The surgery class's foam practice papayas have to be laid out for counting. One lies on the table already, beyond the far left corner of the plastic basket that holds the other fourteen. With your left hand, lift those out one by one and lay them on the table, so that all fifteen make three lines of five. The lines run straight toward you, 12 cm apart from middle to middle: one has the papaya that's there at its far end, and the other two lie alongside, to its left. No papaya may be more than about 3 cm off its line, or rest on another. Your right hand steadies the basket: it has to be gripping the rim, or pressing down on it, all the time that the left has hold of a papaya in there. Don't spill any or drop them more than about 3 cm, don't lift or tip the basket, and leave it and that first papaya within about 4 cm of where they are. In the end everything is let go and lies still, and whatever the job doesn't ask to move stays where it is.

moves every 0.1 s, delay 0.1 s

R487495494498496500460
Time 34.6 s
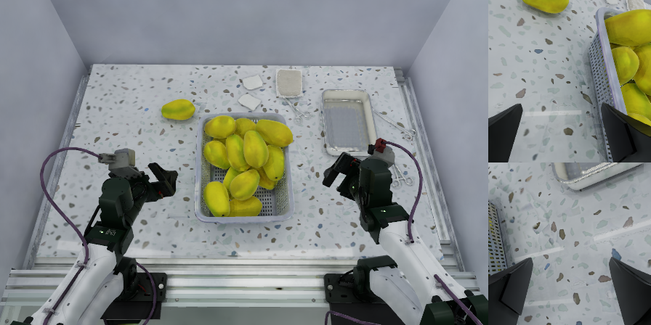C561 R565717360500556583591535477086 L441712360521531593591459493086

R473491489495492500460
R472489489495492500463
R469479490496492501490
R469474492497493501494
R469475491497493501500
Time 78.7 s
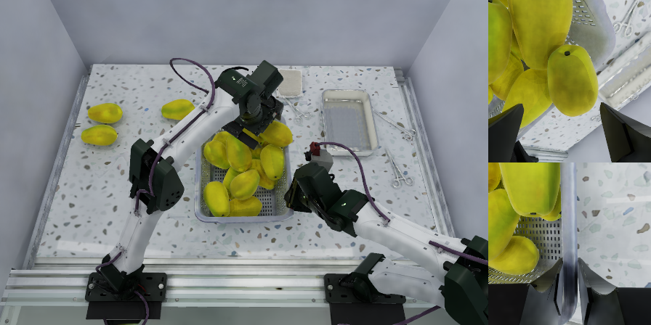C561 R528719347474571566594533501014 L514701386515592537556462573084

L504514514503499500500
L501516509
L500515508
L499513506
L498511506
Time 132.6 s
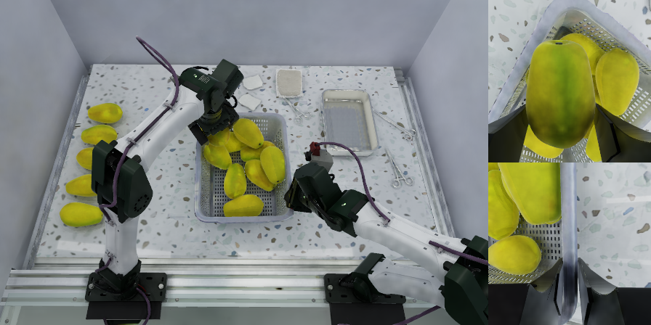C561 R528719347474571566594533501014 L475701387488591539577484562067

L467495524500486494490
L471497522500487494490
L469502524500486494490
L467509524500485494490
L470514524499486494490
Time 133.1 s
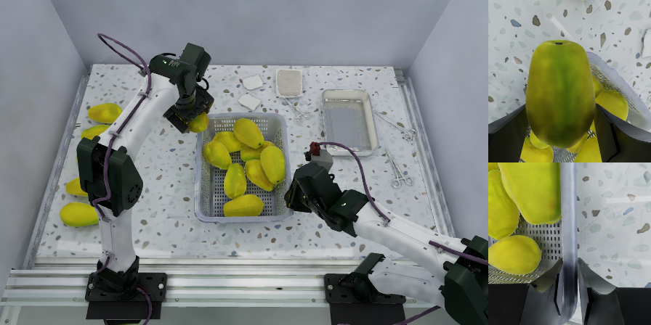C561 R528719347474571566594533501014 L462699394487592537565480573067

L470519526500486494490
L471525528500486494490
L474529529500486494490
L472534529499485494490
L471537528498485494490
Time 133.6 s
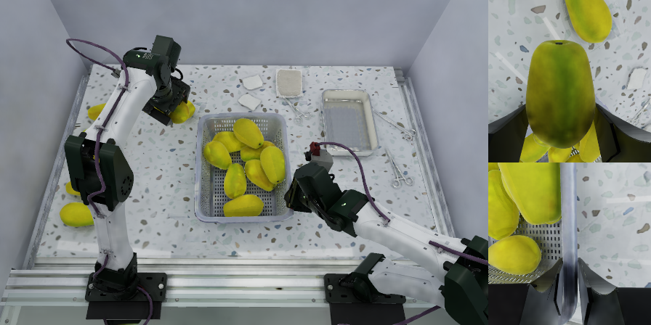C561 R528719347474571566594533501014 L447701403486592536546474585067

L472535527498486494490
L470535527498485494490
L469533529499485494490
L472529530501485494490
L471527532502485494490
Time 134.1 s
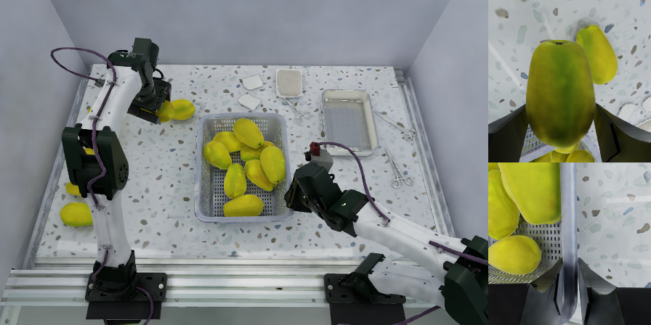C561 R528719347474571566594533501014 L435710410485594531530475592067

L471527533503484494490
L472527532502485494490
L473533532502484494490
L477536530501485495490
L481536527501486495490
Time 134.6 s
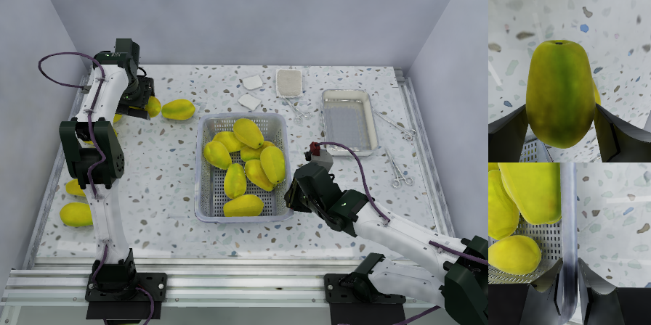C561 R528719347474571566594533501014 L423717419484594529510472596067

L489528521501490496490
L493526519502492497490
L495524517502494498490
L496524517502495498490
L496526516501496498490
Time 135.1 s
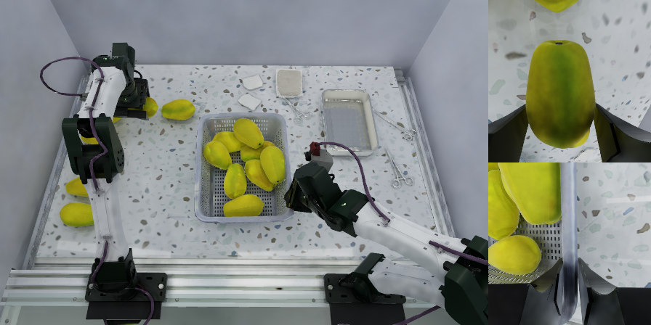C561 R528719347474571566594533501014 L419724423484595528498472596067

L496524513501497498490
L496521512501497499490
L497520511
L498521511
L498524510
